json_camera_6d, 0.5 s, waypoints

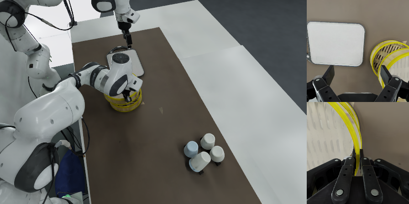R -153 -19 1017, -7 46 89, 41 82 -39, 9. L -157 -358 1087, 1 53 85, 35 79 -49, 88. Camera 1003, 0 -56 -83
{"right": {"position": [-0.153, -0.019, 1.017], "rotation": [0.909, -0.335, 0.248, 0.410, 0.824, -0.392], "gripper": 0.009}, "left": {"position": [-0.157, -0.358, 1.087], "rotation": [0.935, -0.306, 0.177, 0.353, 0.794, -0.495], "gripper": 0.088}}

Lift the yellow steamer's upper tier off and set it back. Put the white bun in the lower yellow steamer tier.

{"right": {"position": [-0.148, -0.016, 1.058], "rotation": [0.915, -0.333, 0.228, 0.401, 0.817, -0.414], "gripper": 0.000}, "left": {"position": [-0.157, -0.357, 1.084], "rotation": [0.947, -0.262, 0.183, 0.320, 0.790, -0.524], "gripper": 0.088}}
